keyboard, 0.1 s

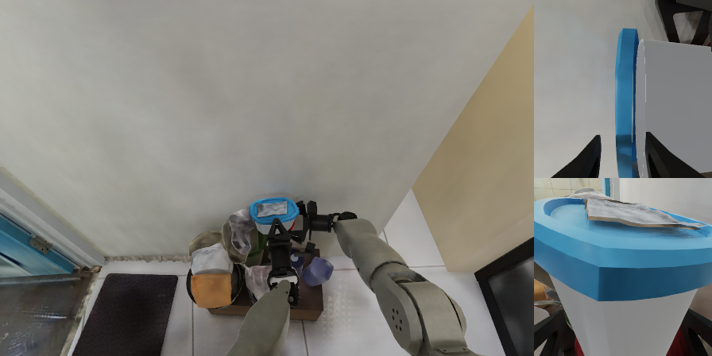R 58 809 460, -99 7 10, 10 0 100, 89. L 27 735 406, -8 -2 100, -1 100 2, 34. Base. Camera 1318, 0 78 63, 100 1 0

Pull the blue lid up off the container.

R> d1 r1 L> d1 r2 s3 z2
